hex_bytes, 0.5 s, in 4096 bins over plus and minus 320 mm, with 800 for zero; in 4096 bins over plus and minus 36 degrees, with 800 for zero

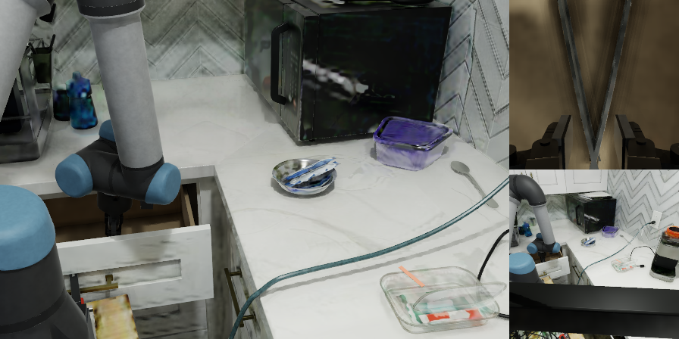R -325 711 971, -18 98 3, 22 7 -97, 28. Camera 813, 0 47 88, 100 0 0

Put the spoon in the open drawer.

7D287270A800800800AB1
